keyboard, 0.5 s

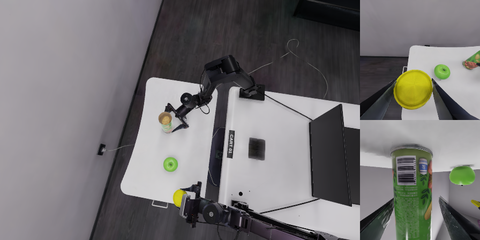R -71 890 220, -73 35 -59, 62 -1 -78, 87. L 1 781 -133, -82 54 17, 19 -1 98, 70. Camera 978, -1 96 27, 100 1 0

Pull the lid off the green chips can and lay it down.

R> d61 r25 w39 i4 q2 j2 L> s1 x11
